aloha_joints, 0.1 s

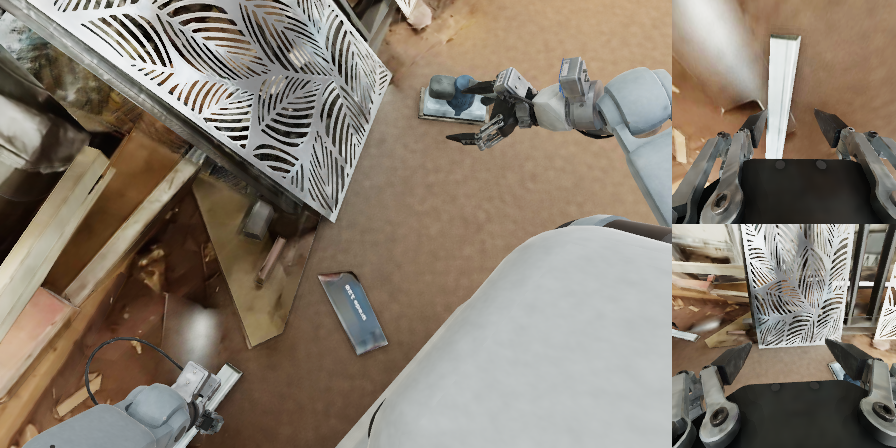R joints -112 61 84 114 25 -24 -57, 302 -450 372, 74 31 -59, 38 -92 -1, 101. L joints -24 -56 128 -96 -70 22 -2, 300 266 71, -1 -1 -100, -97 -23 1, 66. Camera 127 53 1186, 22 -23 -95, -73 -69 0
[-0.418, -0.972, 2.239, -1.683, -1.229, 0.379, -0.038, 0.65, -1.959, 1.066, 1.462, 1.984, 0.435, -0.428, -0.998, 1.00]

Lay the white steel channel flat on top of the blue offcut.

[-0.444, -0.960, 2.291, -1.654, -1.153, 0.333, 0.009, 0.64, -1.959, 1.066, 1.462, 1.984, 0.435, -0.428, -0.998, 1.00]
